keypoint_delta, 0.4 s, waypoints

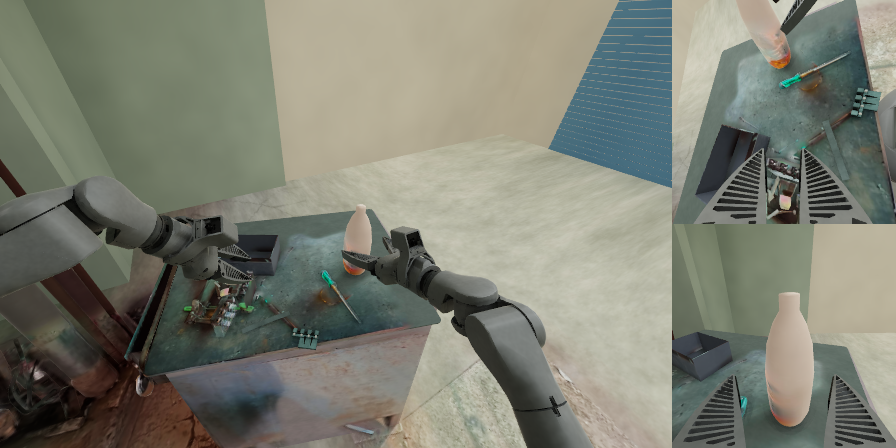R 82 485 561, -44 35 83, 89 1 46, 119. L -217 473 467, 33 82 47, 24 41 -88, 44. Base. Camera 622, 0 59 81, 100 0 0

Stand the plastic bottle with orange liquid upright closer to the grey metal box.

R480524556499501500499500501 L500500500501502496499498504 B500500500
